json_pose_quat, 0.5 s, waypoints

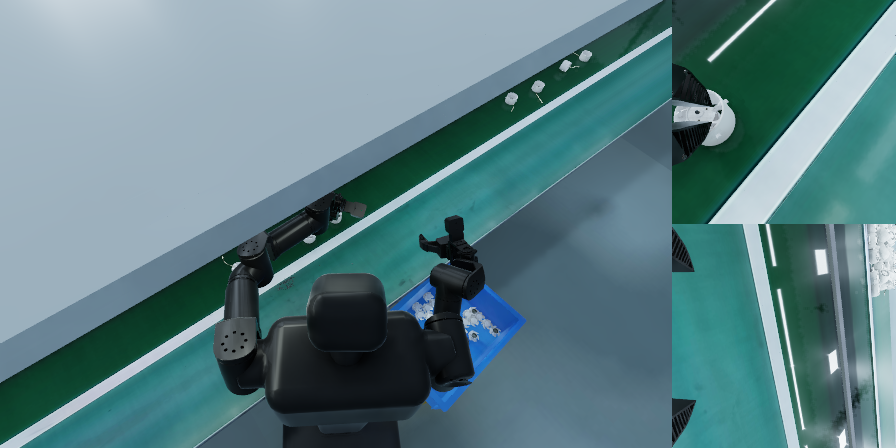R 479 -343 148, 80 20 -57, 27 -96 4, 94. L 631 -14 52, 35 -13 -93, -87 33 -37, 13. Camera -186 39 1308, 52 -3 -85, -5 -100 1
{"right": {"position": [0.479, -0.343, 0.148], "rotation": [0.046, -0.876, -0.129, -0.463], "gripper": 0.094}, "left": {"position": [0.631, -0.014, 0.052], "rotation": [0.107, -0.557, 0.809, -0.157], "gripper": 0.013}}

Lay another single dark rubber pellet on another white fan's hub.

{"left": {"position": [0.577, -0.026, 0.077], "rotation": [0.079, -0.553, 0.822, -0.111], "gripper": 0.015}}
